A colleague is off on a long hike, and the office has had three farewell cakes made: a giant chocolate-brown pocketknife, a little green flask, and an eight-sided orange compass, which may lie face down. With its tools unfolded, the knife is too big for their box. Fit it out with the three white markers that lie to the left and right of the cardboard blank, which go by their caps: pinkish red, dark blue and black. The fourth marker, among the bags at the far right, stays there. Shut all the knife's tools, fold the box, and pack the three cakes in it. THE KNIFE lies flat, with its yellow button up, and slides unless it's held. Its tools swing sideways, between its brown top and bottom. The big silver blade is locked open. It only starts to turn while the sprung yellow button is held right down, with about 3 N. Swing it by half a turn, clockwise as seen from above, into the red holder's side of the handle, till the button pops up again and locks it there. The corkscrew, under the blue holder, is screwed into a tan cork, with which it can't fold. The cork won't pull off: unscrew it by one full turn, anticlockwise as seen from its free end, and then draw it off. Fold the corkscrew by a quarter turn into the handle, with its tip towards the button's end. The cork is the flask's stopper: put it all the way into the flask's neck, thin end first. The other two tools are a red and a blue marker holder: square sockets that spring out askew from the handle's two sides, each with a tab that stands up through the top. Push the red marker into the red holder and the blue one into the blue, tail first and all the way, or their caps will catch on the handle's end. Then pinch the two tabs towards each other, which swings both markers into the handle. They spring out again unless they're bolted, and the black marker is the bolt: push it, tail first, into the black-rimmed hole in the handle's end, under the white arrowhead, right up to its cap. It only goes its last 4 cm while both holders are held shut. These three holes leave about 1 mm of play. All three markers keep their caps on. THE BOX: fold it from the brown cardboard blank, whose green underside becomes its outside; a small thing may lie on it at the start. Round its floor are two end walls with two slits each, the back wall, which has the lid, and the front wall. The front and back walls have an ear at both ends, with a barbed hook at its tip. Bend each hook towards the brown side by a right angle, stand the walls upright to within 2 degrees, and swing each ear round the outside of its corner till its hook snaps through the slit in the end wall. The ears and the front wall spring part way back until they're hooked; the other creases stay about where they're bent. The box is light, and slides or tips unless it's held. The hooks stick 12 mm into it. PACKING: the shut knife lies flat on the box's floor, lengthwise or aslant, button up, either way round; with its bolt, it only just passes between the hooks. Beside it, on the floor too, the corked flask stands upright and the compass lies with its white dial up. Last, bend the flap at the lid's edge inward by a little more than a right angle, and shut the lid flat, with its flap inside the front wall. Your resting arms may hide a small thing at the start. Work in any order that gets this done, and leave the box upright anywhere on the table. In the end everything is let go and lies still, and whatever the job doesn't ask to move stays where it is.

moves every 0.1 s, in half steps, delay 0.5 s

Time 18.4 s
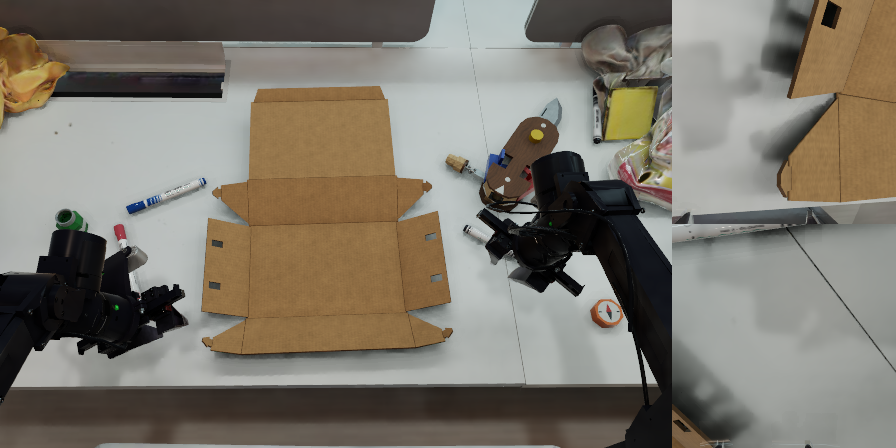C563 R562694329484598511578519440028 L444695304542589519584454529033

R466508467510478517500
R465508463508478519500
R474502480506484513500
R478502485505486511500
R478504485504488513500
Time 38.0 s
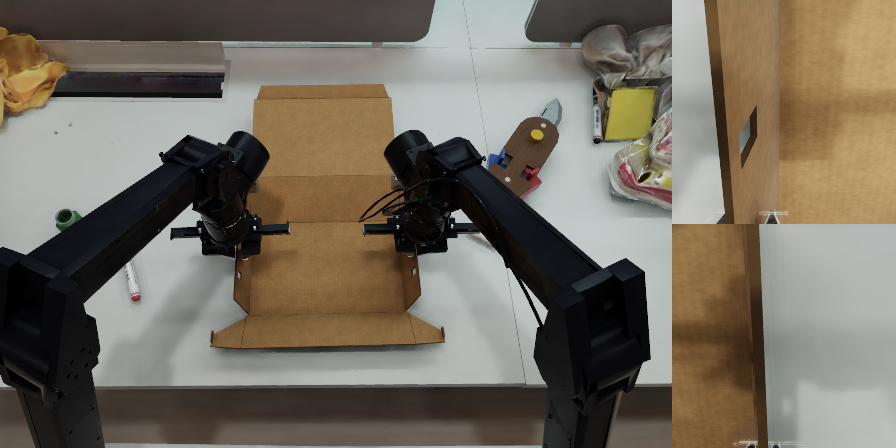C563 R529702339500600500600500504004 L463701336501600503600499503004

R502512482492502497498 L496510483492500503498
R502512482492502499498 L496510485492500503498
R504512482491502505528 L494512485493500495528
R508512485492502511528 L490510485493500489528
R503458490494500511520 L495458493495500489520
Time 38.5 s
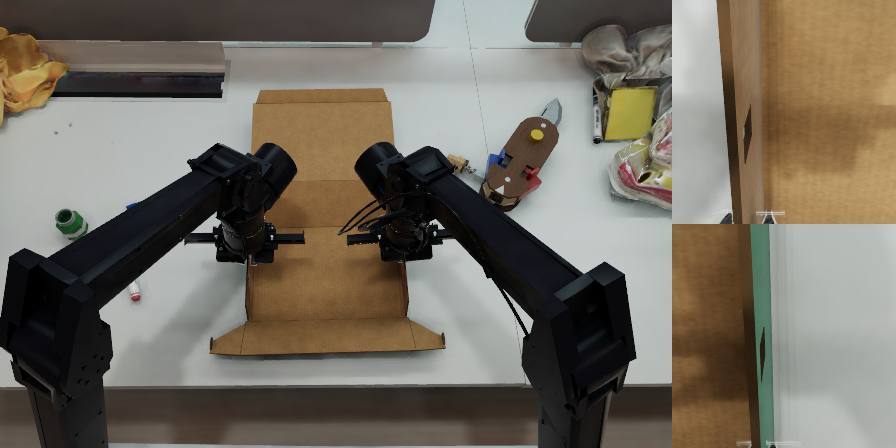C563 R526702337509600503600491504003 L466701333492600505600508503003

R500402502501500506500 L503402504501502492500
R498422498 L504424499
R501474490 L499472492
R501504492 L499504492
R498506498 L502504498
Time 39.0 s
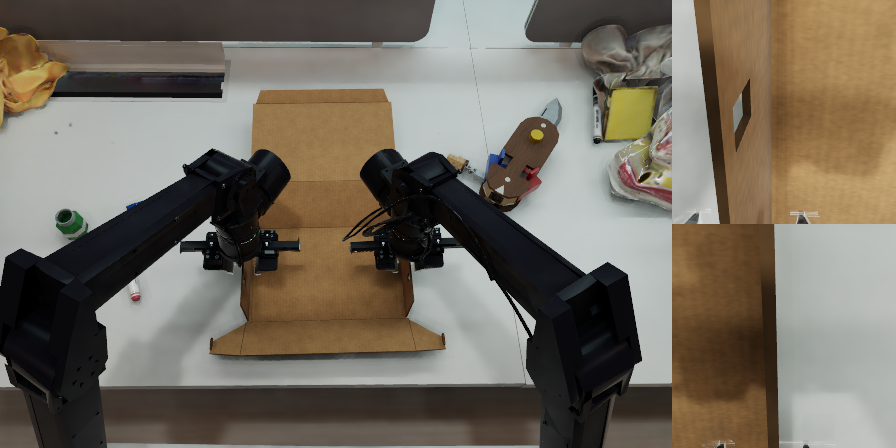C563 R527702334506600498600494503028 L464702331495600501600505503028

R496506497 L502504500
R496506497 L502504500
R498506498 L504504501
R498506498 L502504500
R496506499
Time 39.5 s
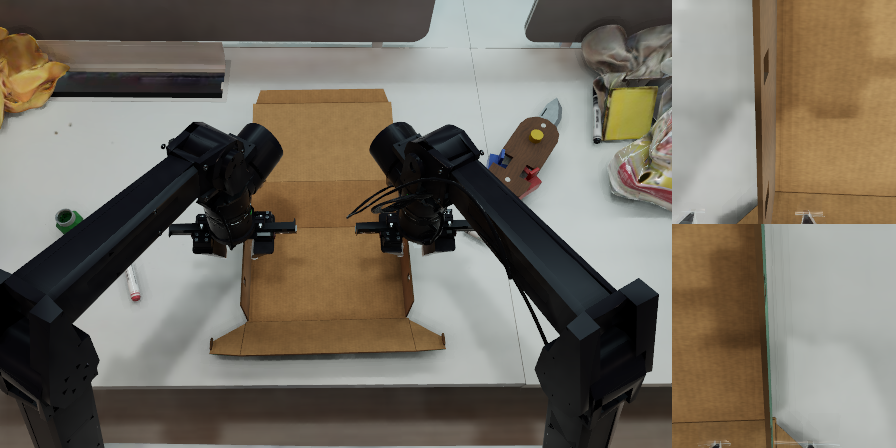C563 R528690334504600499600496503030 L464690331497600502600503503030

R496504499
R496504499
R496504499
R496504499
R498506500
R498504498
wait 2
R496502485499484496506 L494500513506514499526
R492502471499470490506 L487502524514528498526
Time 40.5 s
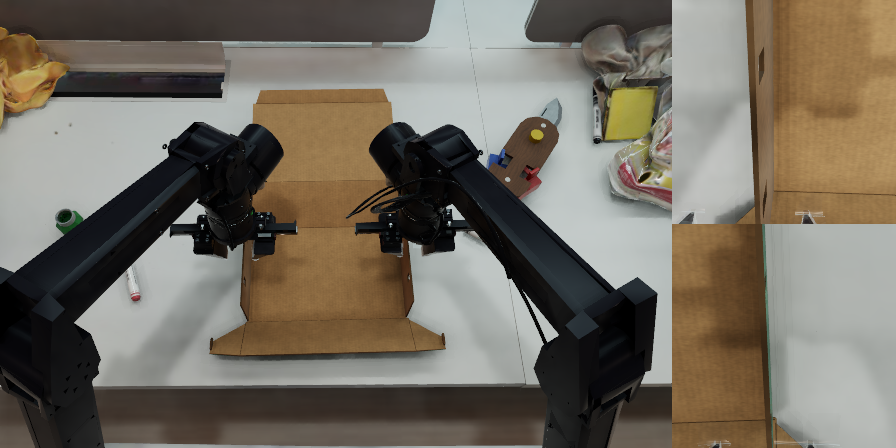C563 R528691334504600499600496503030 L465690331497600501600503502030

R491500462502460484500 L482502532519538496514
R495496465506460485500 L483498536521542495500
R496496467506460485500 L483498538521542495500
R496496469508460485500 L483498536519542494500
R494498469510458485500 L485498536519542492500
R494500471510458487500 L487498535519544490500
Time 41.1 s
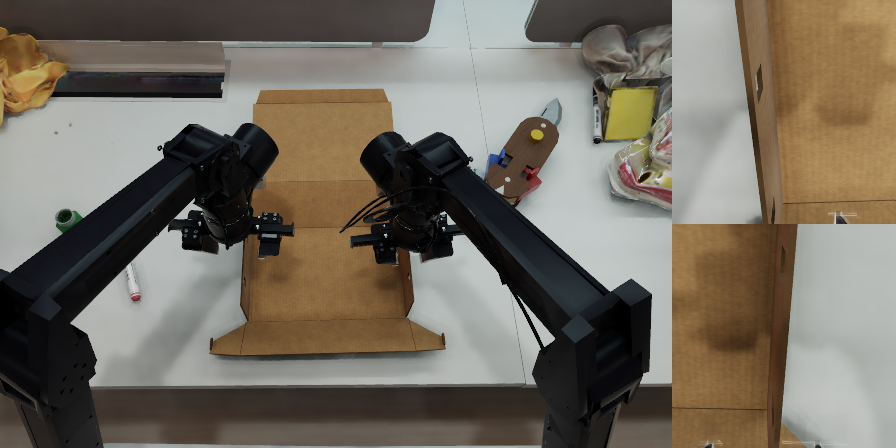C563 R526692330509600499598492518035 L463691334500600506599501489055

R493500473510460487500 L489498535518544488500
R493502473512460487500 L491498535518544488500
R494504471514460488500 L493500535516544486500
R493504473514460488500 L493500535516544486500
R493504475513460490500 L495502536516544484500
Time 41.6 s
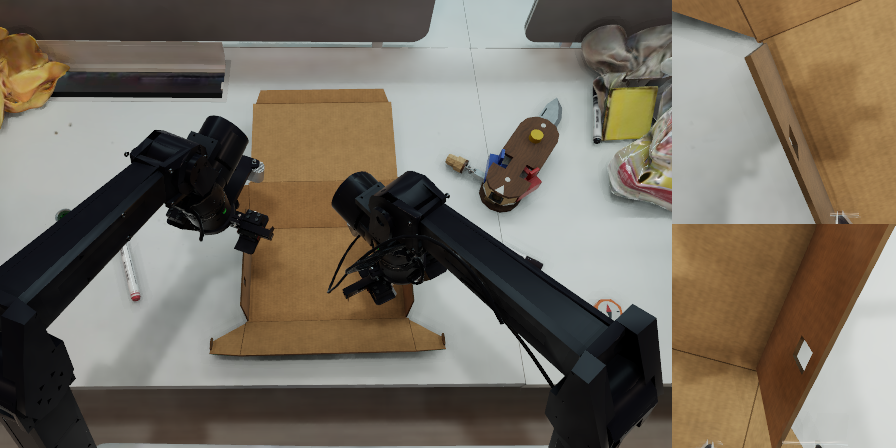C563 R524692321518598506587481545035 L458692341507598517592500461055

R491506475513460490500 L498508534514544484500
R491508477515460492500 L500510532512544483500
R489510476517460492500 L500508532512544483500
R489510476517460492500 L502506534511544481500
R489510476517460494500 L504508533511544481500
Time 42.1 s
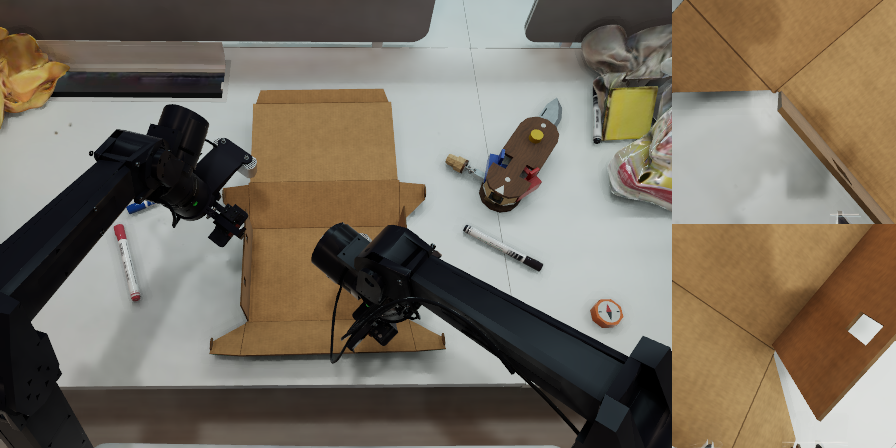C563 R522693312523595521563469571035 L454693350525594523573498431055

R489510478519460496500 L503510527509544481500
R489510478519460496500 L505508525507544481500
R491506491512476498500 L506502515504528486500
R491504493512480500500 L507502509502526486500
R491506489514478500500 L506502513502526486500
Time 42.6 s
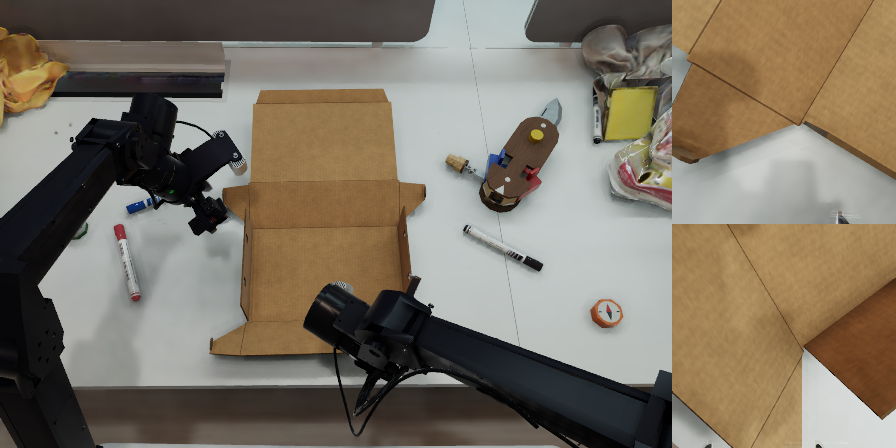C563 R520697304519591537535458584035 L452697358543588518547496412055

R492506487512476498500 L502506512500526486500
R492500497510486499500 L503502504499516490500
R494500499508488501500 L508498501499514490500
R497502496508486501500 L507498505501516490500
R495504491510484501500 L505500507500518488500
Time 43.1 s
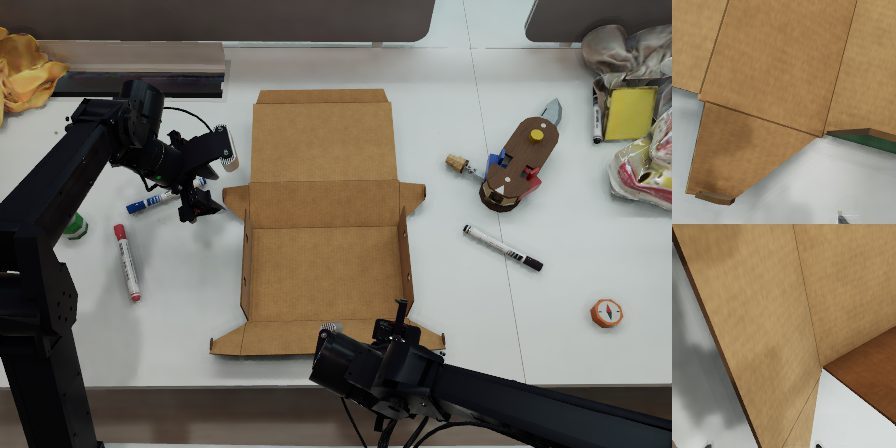C563 R518700299510587549514450586035 L452699364555583509523495403055

R493502493510484501500 L503500506500518488500
R493502495510486501500 L503500504499516490500
R494498499508492501500 L506498501499510492500
R497498504506498501500 L506496497499506494500
R499496506 L506494497499502494500
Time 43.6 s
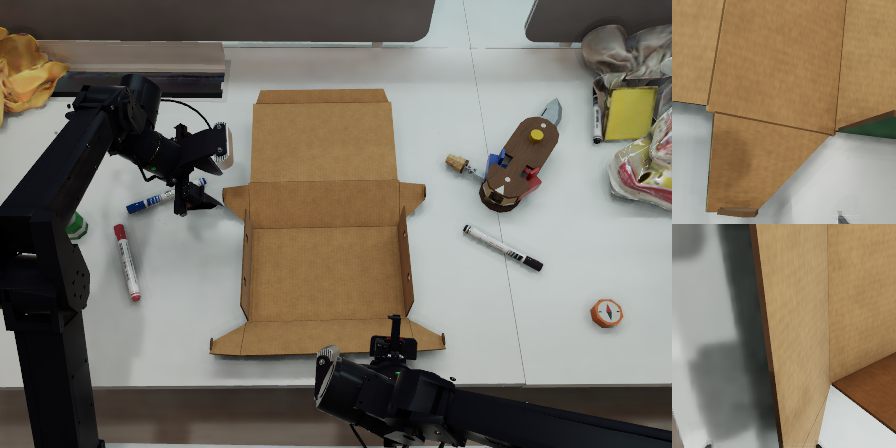C563 R517701296503585553502447584035 L451701366560580501510494401055

R499496504 L506494497
R499496504 L506494497
R499498504 L506494497
R499498506 L506496497
R499498506 L506494499
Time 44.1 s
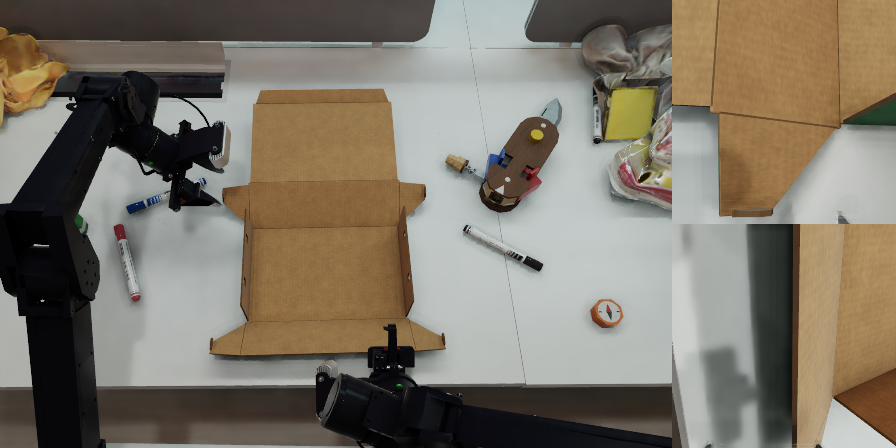C563 R516702294499583556497444583035 L451701367562578497503494400055

R499498504 L506494499
R501498504 L506494497
R501498504 L506496497
R501498506 L506496497
R499496506 L506494499
R499496506 L506494499
R499496506 L506494499
R499496506 L506494499
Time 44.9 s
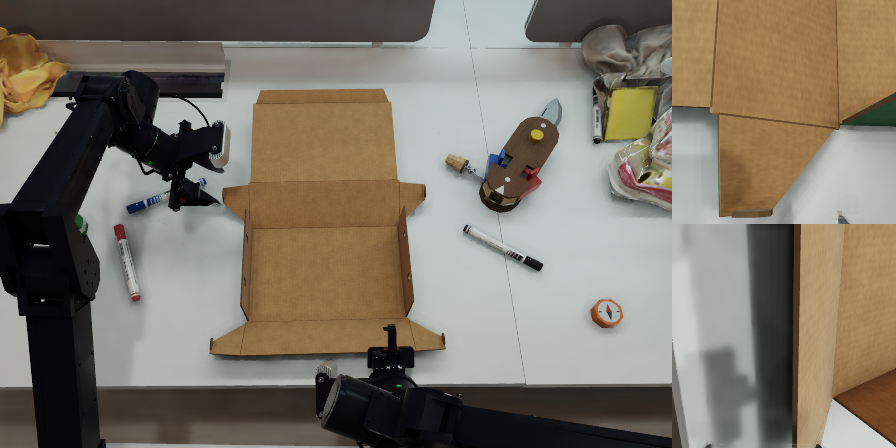C563 R516702294499583556497444583035 L451702367562578497503493400055

R499496506 L506494499
R499498504 L506494499
L506494499
L506494499
L504496499
L502496500
L502496500
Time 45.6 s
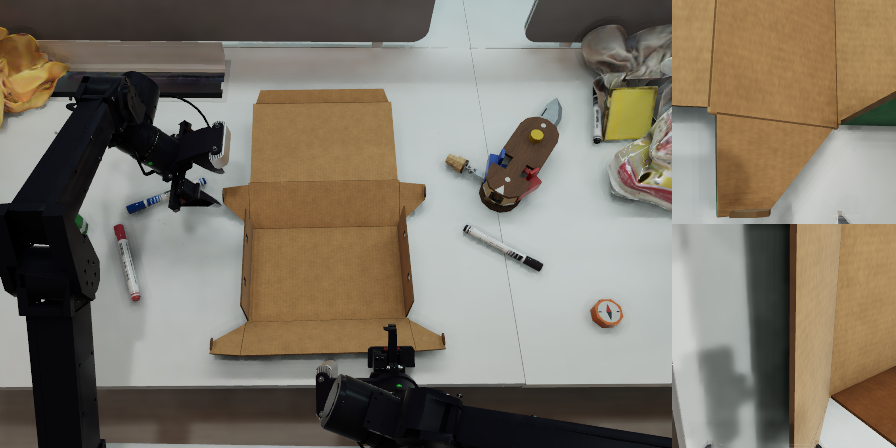C563 R516701295499582557497443582035 L451702367562578497503493400055

L502496500
L502496500
R499520520 L503496510
R499538538 L503496523
R494548548 L519518511492500497500
R488550547500496502500 L533538492482500498500
R488532527 L542546485476500499500
R491512507 L546544486476500497500
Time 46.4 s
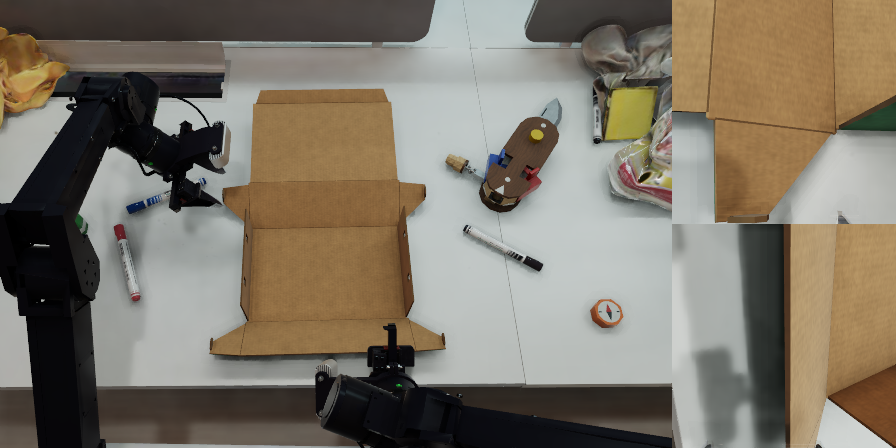C563 R516702296499582558498442582035 L452701368563577497503494400055

R492502497498496502465 L528526490484498498460
R497504496498498502465 L511508493492498499460
R497504496498498502479 L502496498498498500460
R498516484490496501494 L500500502502500500474
R499522478484496500500 L497502504504500503476
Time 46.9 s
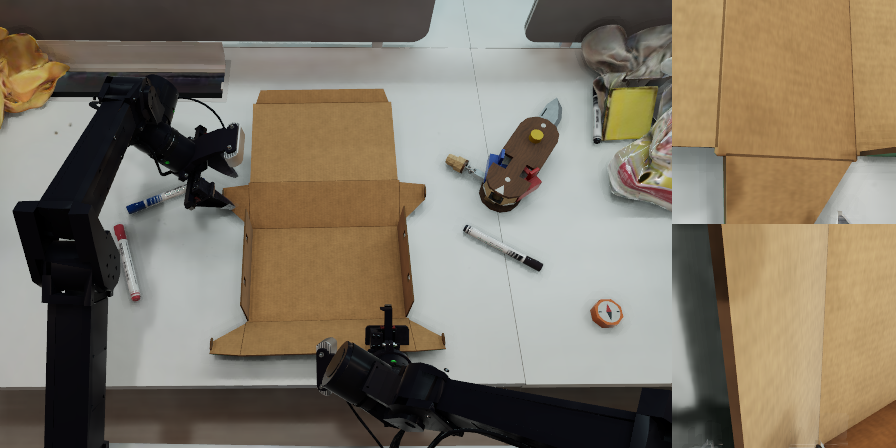C563 R516710305500581559498441581035 L458709369564576488502483401055

R499522478484496500500 L497502504502500502476
R499524478484496500500 L497502504502500502476
R500514486482496502496 L498498502518502502490
R499506494478496501496 L498494500536502505477
R498500498476496501496 L498492498544502506477
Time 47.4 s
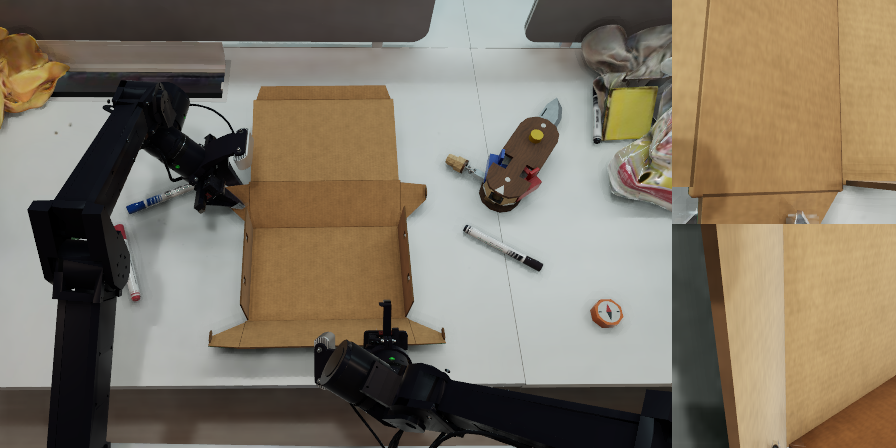C563 R516708307500577564498436577005 L460710367565574486503479402025

R498498502478496501496 L498492500545500508478
R497498504476496501497 L498494500547500508490
R497500504472498500498 L500494500547500508490
R497500504472498500498 L499498504539500507490
R496502503474498501498 L499500506531500506490
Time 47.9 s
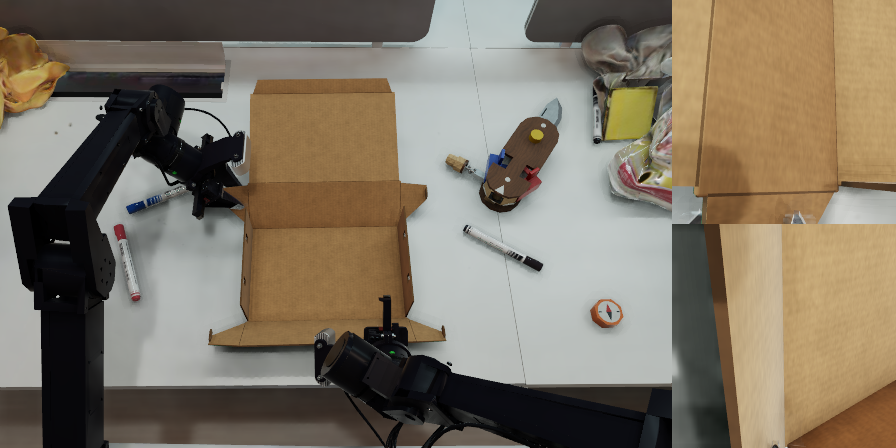C563 R516706309500581559498441581004 L460707366566575497503493400022

R496502503474498501498 L499500506529500508490
R496502503473498503498 L499500506529500508490
R496502503473498503498 L499500506529500508490
R496502503473498503498 L499500506527500508490
R495502505474498501498 L499500506527500508490
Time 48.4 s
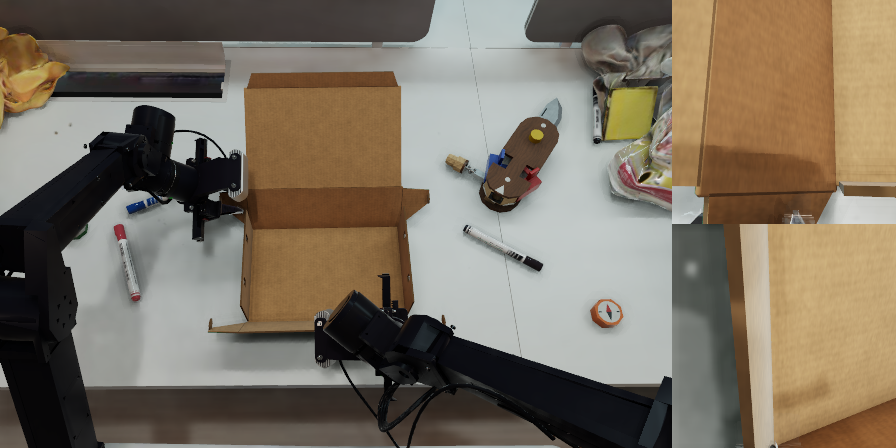C563 R516705311500590543497457590003 L460705363565574519503522402022

R495502505474498501498 L499500506529500508490
R496504503473498503498 L499500506529500508490
R495504505475498503498 L499500506529500506490
R495504505475498503498 L497500504529500508490
R497504506476500501498 L497500504529498508490
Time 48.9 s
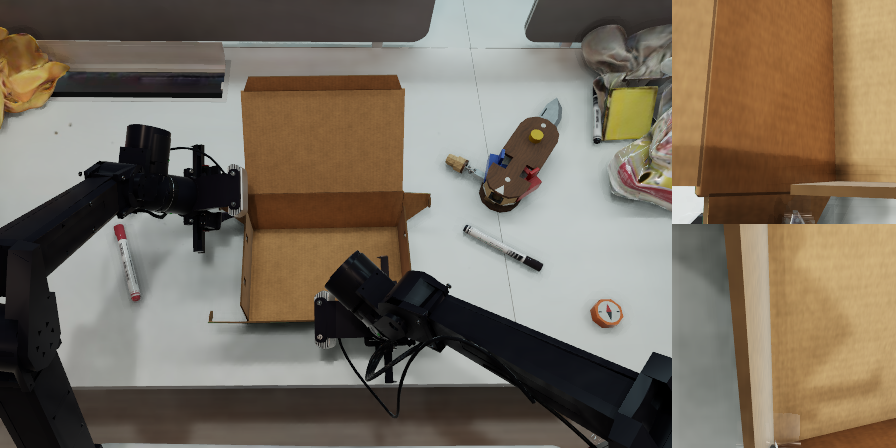C563 R516704313501597525497475597003 L460704361565570531504538407022

R497504508476500501498 L498500500537498507490
R497506508473500503498 L498498498543498508490
R496506503484498502498 L499498496547498508490
R496506499492498503498 L499500494547496508490
R497508496 L501500496535500509478
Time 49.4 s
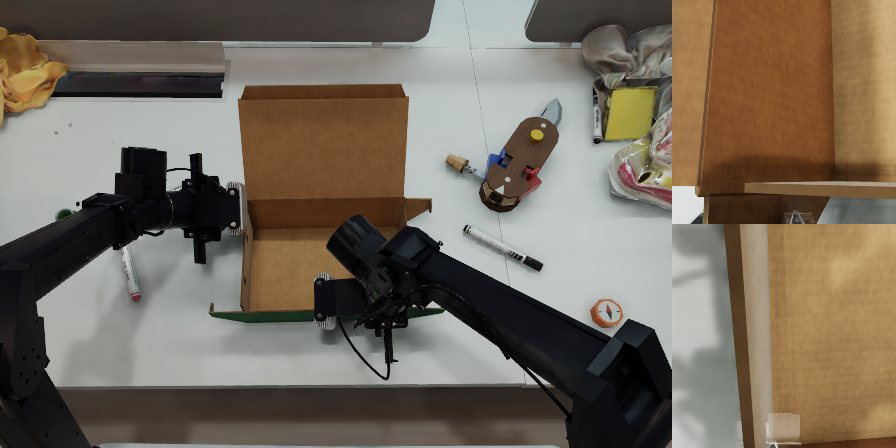C563 R516704315502600509496491600003 L460703359564564541503552415022

R497506494496502503498 L502504498519504509476
R497506494496502503498 L502506498509504509521
R497508494496502503498 L504506499509504509521
R497508494494502503498 L502506498507504507517
R497506494494502503498 L497498506
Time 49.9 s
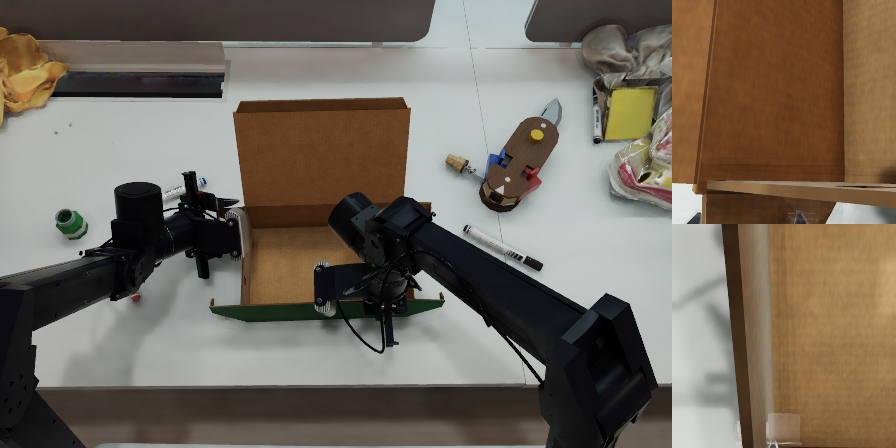C563 R516704317502600498495502600003 L459702357562549561506575434026

R497506494494502503498 L499496506
R497506494494502503498 L499496506
R497506492494502503498 L497496506
R497506492494502503498 L488490496
R497506492494502503498 L483484490
